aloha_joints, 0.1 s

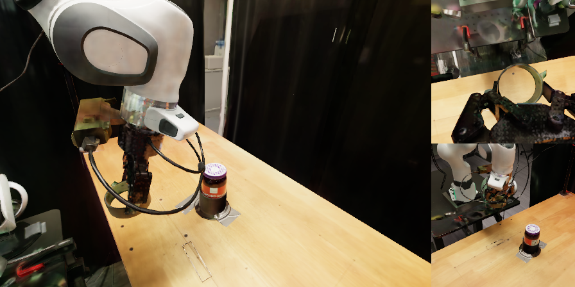R joints 23 -10 -19 -149 2 124 11, 348 47 170, -29 6 -95, 13 99 2, 84. Camera 307 -314 472, 50 73 -47, 84 -54 5
[0.405, -0.176, -0.326, -2.599, 0.032, 2.165, 0.195, 0.94]

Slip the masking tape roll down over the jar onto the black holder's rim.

[0.424, -0.006, -0.329, -2.379, 0.088, 2.056, 0.170, 0.49]
